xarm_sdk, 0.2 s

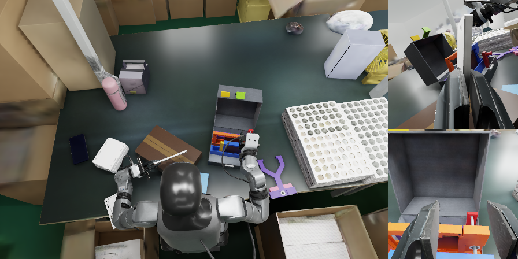R 323 -264 212, 96 -16 -24, -17 -99 0, 45. L 231 130 166, 24 -94 25, -88 -32 -34, 6. Camera -131 -30 1120, 47 0 -88, -5 -100 -2
right.set_servo_cartesian([323.4, -264.4, 211.6, -179.7, -76.1, -10.1])
right.set_gripper_position(477)
left.set_servo_cartesian([230.6, 129.6, 166.2, -54.2, -65.0, 161.4])
left.set_gripper_position(59)

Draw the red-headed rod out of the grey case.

right.set_servo_cartesian([309.3, -274.2, 216.7, -186.1, -75.9, -4.3])
right.set_gripper_position(468)
left.set_servo_cartesian([230.8, 129.7, 166.3, -54.2, -65.0, 161.4])
left.set_gripper_position(0)
